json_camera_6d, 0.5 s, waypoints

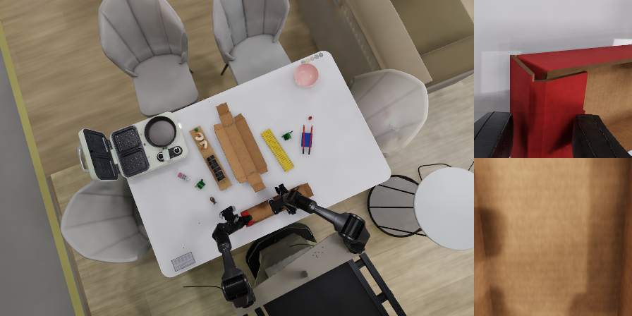R 237 217 1465, -5 19 98, -42 -90 15, 80. L 39 302 1433, 53 -11 84, 74 -42 -52, 30. Camera 1497, -1 -15 -99
{"right": {"position": [0.237, 0.217, 1.465], "rotation": [-0.907, 0.402, -0.128, -0.418, -0.896, 0.151], "gripper": 0.080}, "left": {"position": [0.039, 0.302, 1.433], "rotation": [-0.414, -0.899, 0.145, 0.738, -0.425, -0.524], "gripper": 0.030}}

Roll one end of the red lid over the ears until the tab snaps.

{"right": {"position": [0.239, 0.216, 1.466], "rotation": [-0.908, 0.397, -0.132, -0.414, -0.898, 0.146], "gripper": 0.079}, "left": {"position": [0.042, 0.299, 1.428], "rotation": [-0.409, -0.901, 0.141, 0.732, -0.417, -0.539], "gripper": 0.030}}
